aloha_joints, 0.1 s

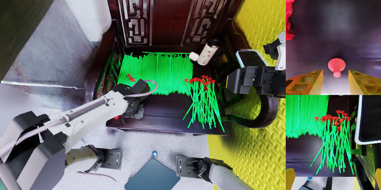R joints -12 76 97 -84 -6 -11, 273 -272 310, 46 1 -89, 1 -100 0, 94. L joints -33 93 52 -49 1 -32, 218 88 30, 0 -1 -100, -1 -100 1, 30. Camera 95 9 613, 36 7 -93, 9 -100 -4
[-0.578, 1.628, 0.909, -0.850, 0.011, -0.563, 0.32, -0.215, 1.334, 1.695, -1.462, -0.100, -0.197, 1.00]

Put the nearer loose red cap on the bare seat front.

[-0.585, 1.648, 0.903, -0.845, 0.008, -0.579, 0.32, -0.215, 1.334, 1.695, -1.462, -0.100, -0.197, 1.00]
